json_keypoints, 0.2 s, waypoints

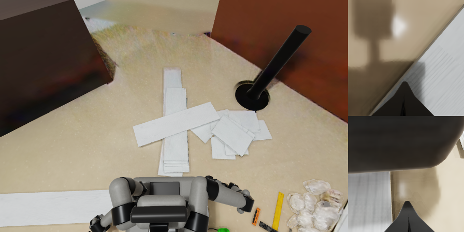R 157 -277 34, 6 77 -63, 100 -7 0, 0. L -82 424 43, 0 25 -97, 74 65 16, 0. Camera 34 -36 1331, 49 -3 -87, -2 -100 2
{"right": {"points": [150.5, -369.2, 109.5, 147.4, -275.9, 33.5, 167.3, -277.3, 33.5]}, "left": {"points": [-81.7, 394.3, 159.6, -74.4, 430.4, 44.9, -89.3, 417.4, 41.6]}}

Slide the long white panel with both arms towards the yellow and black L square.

{"right": {"points": [150.8, -371.2, 122.4, 147.6, -278.3, 45.8, 167.5, -279.7, 45.9]}, "left": {"points": [-74.3, 411.1, 179.8, -69.3, 448.6, 65.5, -84.5, 436.0, 62.4]}}
